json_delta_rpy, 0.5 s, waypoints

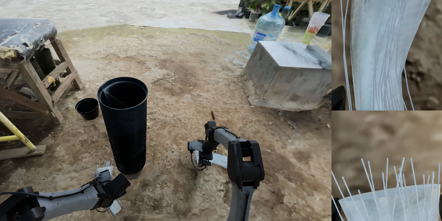R 397 -252 14, 2 26 -97, 100 -9 0, 98. L 211 211 14, 44 23 -87, 45 -89 0, 98. Camera -73 -35 861, 70 -2 -71, -1 -100 3

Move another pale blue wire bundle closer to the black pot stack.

{"right": {"position": {"x": 0.5, "y": -0.1, "z": -0.3}, "rotation": {"roll": -0.1, "pitch": 0.2, "yaw": 0.0}, "grip": 0.59}, "left": {"position": {"x": 0.1, "y": -0.3, "z": -0.9}, "rotation": {"roll": 0.0, "pitch": 0.7, "yaw": 0.1}, "grip": 0.60}}
